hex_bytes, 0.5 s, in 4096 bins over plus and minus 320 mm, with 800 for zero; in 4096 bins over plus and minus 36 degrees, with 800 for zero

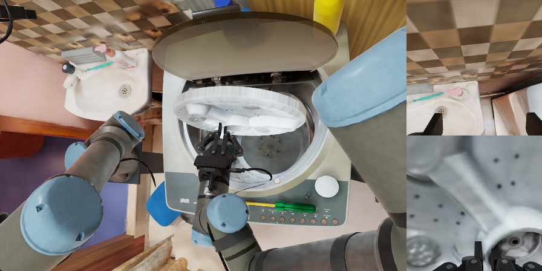R -216 728 115, 4 38 93, 98 16 -10, 12. L -673 445 392, 7 90 43, 99 -1 -14, 88. Camera 856, -35 93 12, 93 36 0

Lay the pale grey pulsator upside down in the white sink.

800800800800800800FFF7C3B6E78F60E627C0B000
